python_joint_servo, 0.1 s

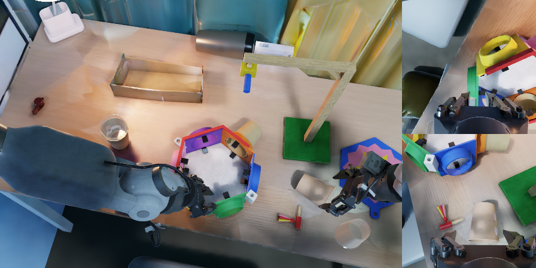R joints 14 21 -73 94 39 -31 -42, 458 -276 96, 12 32 -94, 93 -36 0, 89. L joints -35 -54 103 -117 85 -21 21, 375 4 137, 22 -41 -88, 87 49 0, 31. Camera 120 -13 1089, 40 7 -91, 18 -98 0
right.servo_j([0.251, 0.373, -1.275, 1.632, 0.679, -0.533, -0.730])
right.gripper.move(0.089)
left.servo_j([-0.610, -0.949, 1.799, -2.046, 1.490, -0.372, 0.358])
left.gripper.move(0.031)

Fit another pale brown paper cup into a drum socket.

right.servo_j([0.247, 0.359, -1.271, 1.632, 0.698, -0.540, -0.707])
left.gripper.move(0.030)
